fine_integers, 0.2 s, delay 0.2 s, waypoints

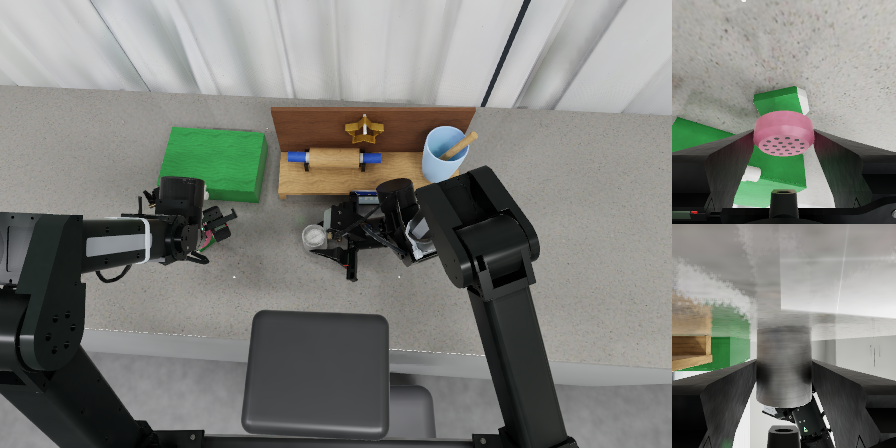R 371 40 33, 3 92 -38, -100 4 1, 46. L 370 267 60, 36 20 -91, -46 89 2, 53. Camera 90 -10 814, 37 2 -93, 0 -100 -2
37137,3970,3268,-14547,15243,9808,4587,37048,26705,6031,-6346,26556,1588,5262

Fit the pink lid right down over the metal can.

37036,4144,3355,-14580,15155,9776,6828,37072,19705,8031,1759,28615,-635,3862
